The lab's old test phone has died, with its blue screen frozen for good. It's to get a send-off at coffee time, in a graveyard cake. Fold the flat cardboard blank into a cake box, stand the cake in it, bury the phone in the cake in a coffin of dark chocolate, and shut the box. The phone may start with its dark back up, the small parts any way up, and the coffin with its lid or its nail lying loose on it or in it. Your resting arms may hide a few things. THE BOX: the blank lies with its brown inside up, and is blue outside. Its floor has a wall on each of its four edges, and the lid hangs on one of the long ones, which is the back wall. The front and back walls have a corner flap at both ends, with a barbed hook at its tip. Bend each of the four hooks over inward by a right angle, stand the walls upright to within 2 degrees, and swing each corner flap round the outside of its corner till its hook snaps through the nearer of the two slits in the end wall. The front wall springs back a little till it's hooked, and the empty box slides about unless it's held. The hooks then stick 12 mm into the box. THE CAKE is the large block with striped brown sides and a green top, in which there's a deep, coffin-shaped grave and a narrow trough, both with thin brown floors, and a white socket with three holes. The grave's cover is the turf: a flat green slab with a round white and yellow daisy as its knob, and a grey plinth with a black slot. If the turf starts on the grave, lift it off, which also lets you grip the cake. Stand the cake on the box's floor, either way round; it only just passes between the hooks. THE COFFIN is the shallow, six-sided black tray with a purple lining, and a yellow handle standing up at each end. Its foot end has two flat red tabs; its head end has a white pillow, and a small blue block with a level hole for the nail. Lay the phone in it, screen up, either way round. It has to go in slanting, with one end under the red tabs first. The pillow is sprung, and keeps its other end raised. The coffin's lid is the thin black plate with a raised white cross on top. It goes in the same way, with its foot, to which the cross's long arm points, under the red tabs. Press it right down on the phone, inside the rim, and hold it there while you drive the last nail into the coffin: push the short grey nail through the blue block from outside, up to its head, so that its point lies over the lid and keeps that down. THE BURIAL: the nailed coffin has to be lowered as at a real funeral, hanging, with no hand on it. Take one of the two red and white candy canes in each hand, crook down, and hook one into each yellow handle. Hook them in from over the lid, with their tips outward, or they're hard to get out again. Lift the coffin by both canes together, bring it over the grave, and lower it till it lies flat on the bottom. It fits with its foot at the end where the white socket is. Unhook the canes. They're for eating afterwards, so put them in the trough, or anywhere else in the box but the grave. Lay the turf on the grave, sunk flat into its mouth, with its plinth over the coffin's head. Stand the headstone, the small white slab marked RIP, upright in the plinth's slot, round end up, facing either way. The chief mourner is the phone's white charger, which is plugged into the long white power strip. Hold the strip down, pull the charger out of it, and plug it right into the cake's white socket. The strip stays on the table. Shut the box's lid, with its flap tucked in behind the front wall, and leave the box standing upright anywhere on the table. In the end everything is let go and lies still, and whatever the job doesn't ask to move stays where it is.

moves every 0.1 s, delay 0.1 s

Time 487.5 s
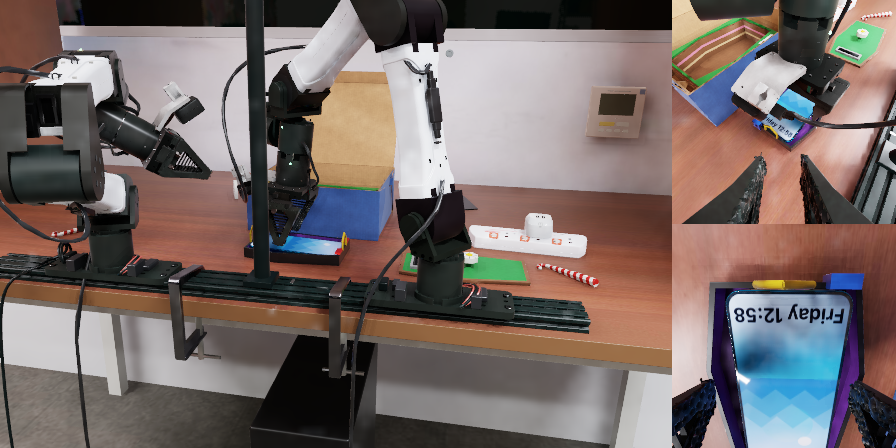C518 R479582490490599501522502597084 L448556481577554533539501408021

R517435521508507507500
R524435527509509508500
R530439530509510508500
R533442531509510508500
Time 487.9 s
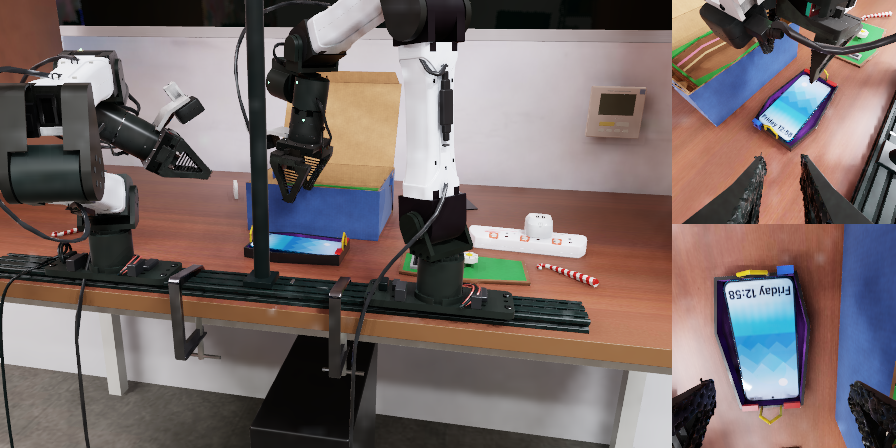C518 R486563497486599508534497594084 L448556481577554533539501408021

R538448533509511509500
R540453534510512510500
R537462530509511509500
R532469524508509508500
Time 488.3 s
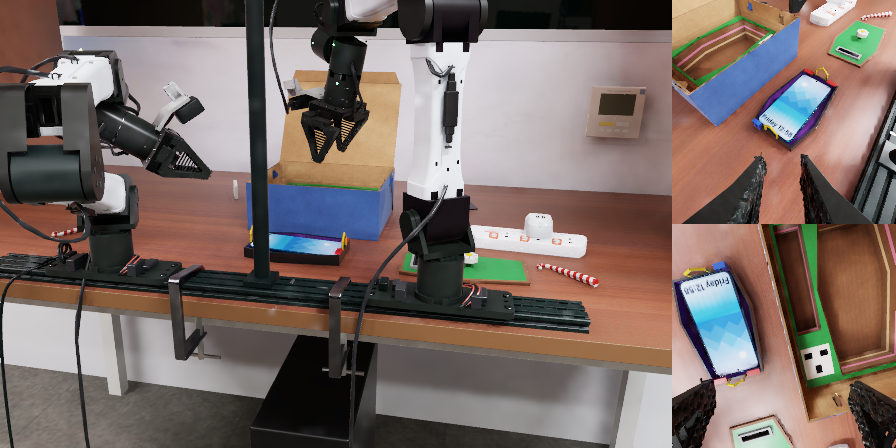C518 R499552509483597518548493587084 L448556481577554533539501408021

R528473521507508508500
R518479512506504507500
R519481514506504507500
R522483517506506507500
